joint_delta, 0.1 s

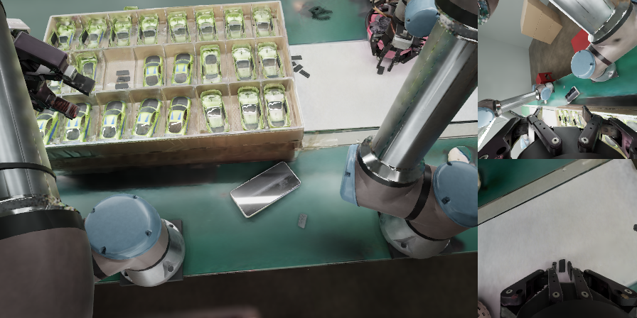R joints 66 -78 124 -135 -90 4, 473 -370 37, 0 0 -100, 47 88 0, 27. L joints 110 -118 110 -44 -129 51, 143 320 378, -23 -75 -62, 18 59 -79, 87. Camera -196 112 788, 47 -3 -88, -9 -100 -1

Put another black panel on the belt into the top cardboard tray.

R500506502492500500500 L500500500500500500501
